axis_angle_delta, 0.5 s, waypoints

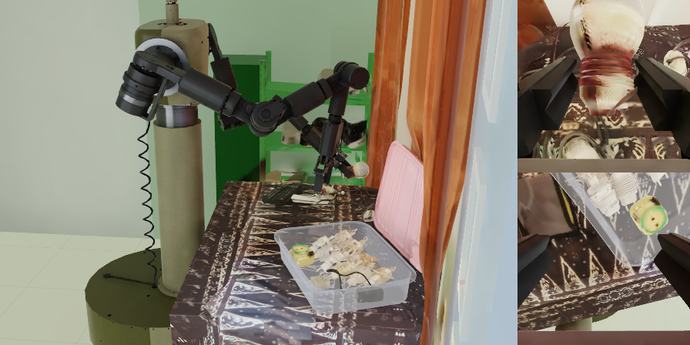R 529 -246 207, -15 -5 -99, -26 -96 9, 75. L 629 117 130, 72 -6 -69, -7 -100 1, 45. Base. Camera 493 -1930 864, -8 94 -34, 100 9 0

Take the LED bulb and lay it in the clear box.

right position: 4.3 11.5 2.8; rotation: -0.04 -0.40 -0.92 28.9; gripper: 7.8
left position: -6.8 -15.5 1.9; rotation: -0.03 -0.08 -1.00 31.9; gripper: 3.5
base: 0.0 0.0 0.1
